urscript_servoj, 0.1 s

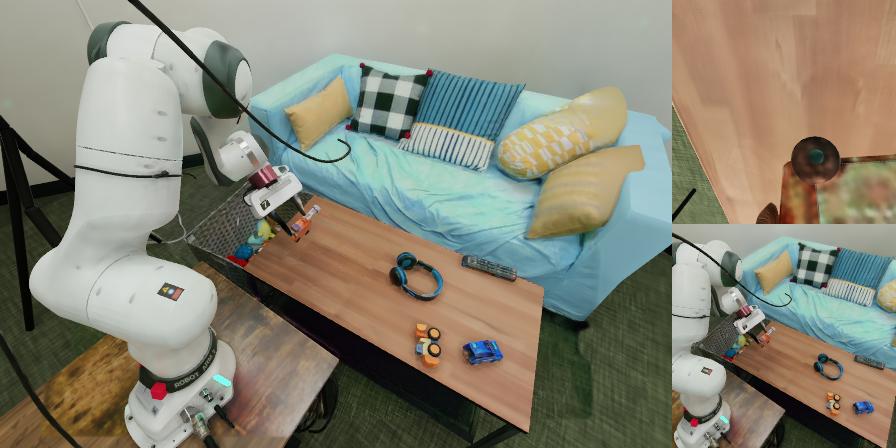R joints 19 35 12 -116 -48 111 17, 456 112 125, -6 -71 -70, 99 2 -10, 84. Camera 3 -359 820, 56 40 -73, 58 -82 0
servoj([0.3321, 0.6187, 0.2118, -2.0227, -0.8333, 1.9341, 0.2973])
rq_move(17)

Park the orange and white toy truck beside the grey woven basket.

servoj([0.4767, 0.8251, 0.1434, -1.8417, -0.9202, 1.7996, 0.4933])
rq_move(132)
